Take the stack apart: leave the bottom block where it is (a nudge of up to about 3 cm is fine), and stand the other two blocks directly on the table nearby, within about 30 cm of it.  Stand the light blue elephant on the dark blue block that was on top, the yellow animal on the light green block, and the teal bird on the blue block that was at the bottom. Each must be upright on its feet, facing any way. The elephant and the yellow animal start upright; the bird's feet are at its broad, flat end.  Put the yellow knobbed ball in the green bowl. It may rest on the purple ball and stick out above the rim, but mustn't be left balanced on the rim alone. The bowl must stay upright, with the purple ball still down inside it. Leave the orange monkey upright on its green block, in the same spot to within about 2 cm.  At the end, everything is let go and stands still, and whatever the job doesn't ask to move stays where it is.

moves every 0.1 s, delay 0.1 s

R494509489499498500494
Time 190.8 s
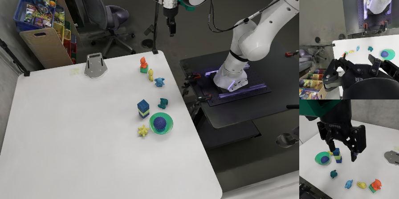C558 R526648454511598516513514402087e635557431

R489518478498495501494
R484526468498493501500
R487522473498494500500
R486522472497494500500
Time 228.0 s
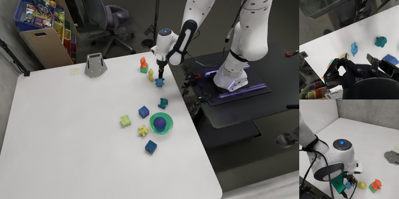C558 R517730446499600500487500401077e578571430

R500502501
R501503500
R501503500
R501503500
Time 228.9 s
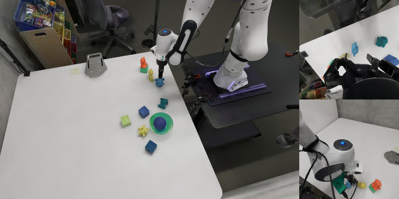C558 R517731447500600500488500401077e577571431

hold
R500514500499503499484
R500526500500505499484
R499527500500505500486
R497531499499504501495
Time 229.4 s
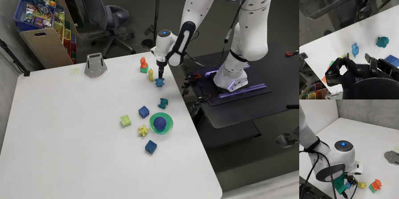C558 R518735447502600501485501401061e574573431

R496530499499502502500
R495528499499502502500
R495520500
R495517499
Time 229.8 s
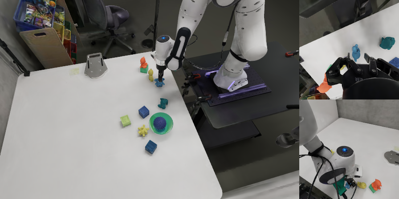C558 R519743447503600501484501401061e568578432

R495514499499501503500
R496512499499501503500
R496512499499501503500
R496511500
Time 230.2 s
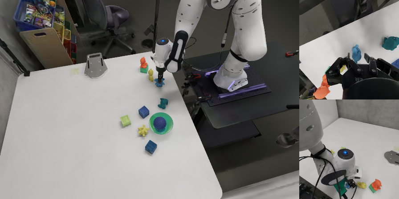C558 R518746447503600500484501401061e565582433

R496511500
R496511500
R497509499
R497506499
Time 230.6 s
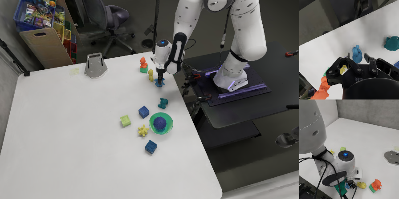C558 R518749447503600500484501401061e563584433

R497503499
R496501499
R496500500
R498500500
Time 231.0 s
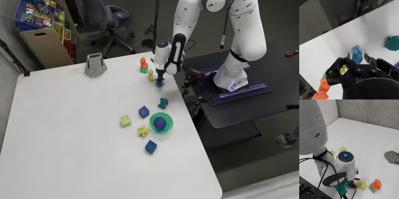C558 R517750446502600500483500401061e562585434

hold
hold
hold
hold
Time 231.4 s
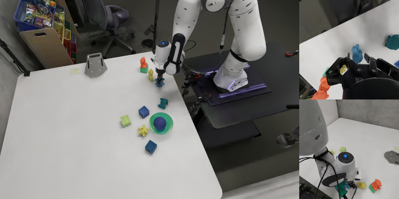C558 R517750447500600500483500401061e562585435

hold
hold
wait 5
R501499500500500500460
R500499500500500500460
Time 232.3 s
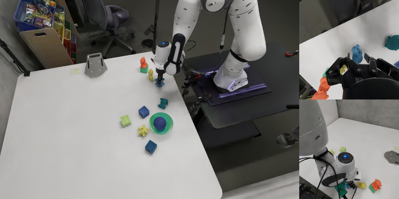C558 R517750447500600500483500401059e562585435

R500498500500500500460
R500498500500500500460
R500498500500500500460
R500498500500500500468
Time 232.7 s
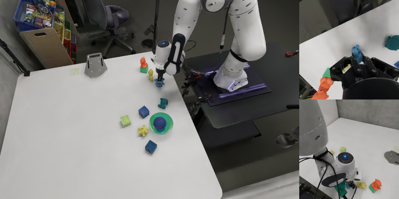C558 R517750447500600500483500401031e562585435

R500499500500500500469
R500483500500500500469
R500467500
R500445496
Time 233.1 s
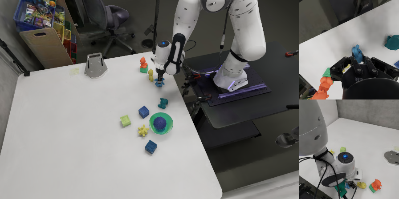C558 R517749447499600500483500401031e565582434

R501428491
R501426471
R501430453
R502451445
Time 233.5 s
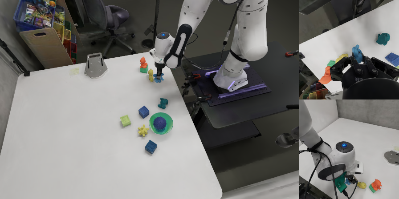C558 R513728439498600499484499401031e577572428

R503470445
R503485451502502497490
R503494468502502497490
R500496471502502497490
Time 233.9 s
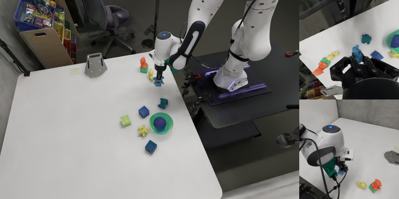C558 R513723424499600498485498401031e584567423

R497496469502502498490
R494495463502501498490
R493494468502501498490
R492494465502501498490
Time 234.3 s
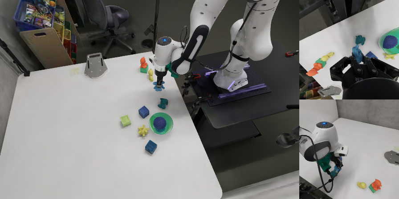C558 R513722413499600499485498401031e584567419

R491494463502501498490
R490495458502501498490
R491496466502501498490
R490498464502502498490
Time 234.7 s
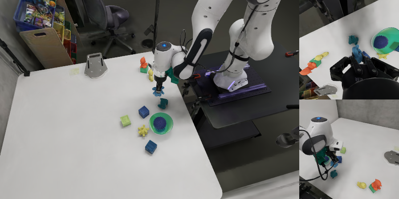C558 R512720401498600498485498401030e585567415

R490499463503502498490
R488500459503502498490
R489502466503501498490
R489503464503501498490
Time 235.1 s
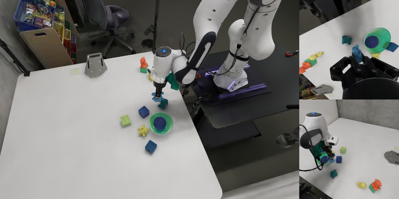C558 R510718389498600498484498401030e585567412

R488503463503501498490
R487502458503501498490
R488503466503501498490
R488503464504502498490
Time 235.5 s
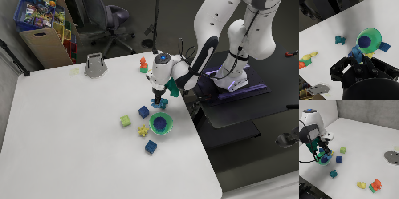C558 R509717377498600498485497401030e585569408

R487503463504502498490
R486503458504502498490
R487504465503501498490
R487504464504501498490
